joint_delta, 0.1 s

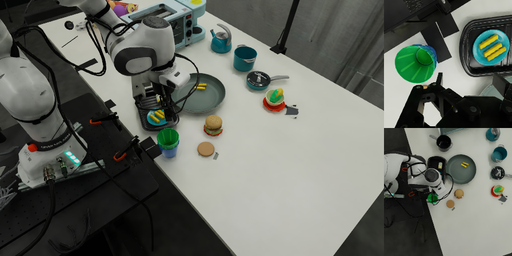R joints 6 -5 -25 -161 -5 158 14, 356 -113 125, 1 0 -100, 46 89 0, 88. Camera 44 -638 791, 39 48 -78, 78 -63 0

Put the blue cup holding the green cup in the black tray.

R455452466487452464475499
